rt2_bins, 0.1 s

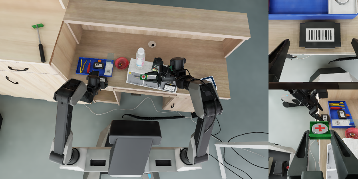R 392 -87 258, 6 97 -22, 100 -6 1, 31. L 455 214 44, 70 -7 -71, -9 -100 1, 98. Camera 54 -10 1018, 33 -1 -94, 0 -100 1

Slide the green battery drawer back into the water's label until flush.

0 128 128 128 128 128 128 255 133 127 125 128 128 128 35
